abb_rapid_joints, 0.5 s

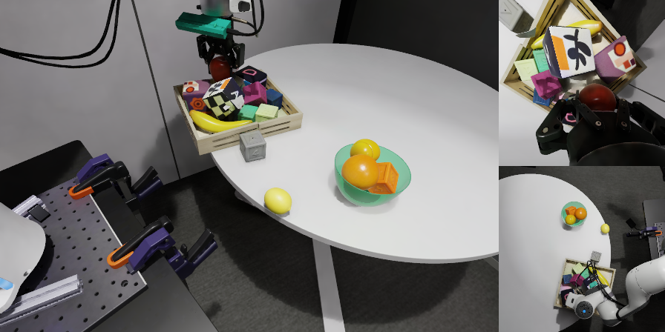R joints 17 41 5 -101 -4 141 4, 610 237 96, -2 -1 -100, -35 94 0, 72. Camera 162 -397 498, 46 53 -71, 75 -66 1
MoveAbsJ [17.0,41.1,4.6,-101.0,-4.4,141.0,3.9], vmax, fine, tool0;
g_MoveTo 72.1;

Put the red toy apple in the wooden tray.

MoveAbsJ [17.4,46.6,4.1,-99.3,-4.8,145.9,4.3], vmax, fine, tool0;
g_MoveTo 31.7;
